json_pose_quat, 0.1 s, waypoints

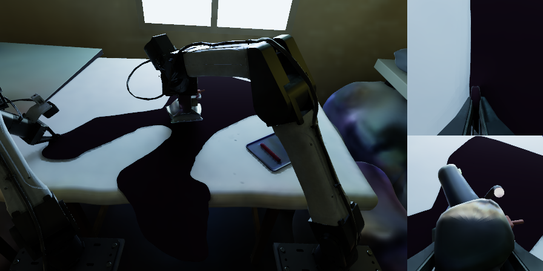R 476 63 159, 80 -7 -60, -3 -100 8, 48. L 374 487 22, 52 -34 -78, -56 -83 -2, 9. Camera -219 -2 542, 77 0 -64, 2 -100 2
{"right": {"position": [0.476, 0.063, 0.159], "rotation": [0.044, 0.894, 0.006, 0.446], "gripper": 0.048}, "left": {"position": [0.374, 0.487, 0.022], "rotation": [0.087, 0.902, -0.281, 0.317], "gripper": 0.009}}

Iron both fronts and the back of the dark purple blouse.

{"right": {"position": [0.418, 0.048, 0.131], "rotation": [0.038, 0.868, -0.031, 0.493], "gripper": 0.007}, "left": {"position": [0.371, 0.482, 0.018], "rotation": [0.113, 0.893, -0.294, 0.320], "gripper": 0.000}}
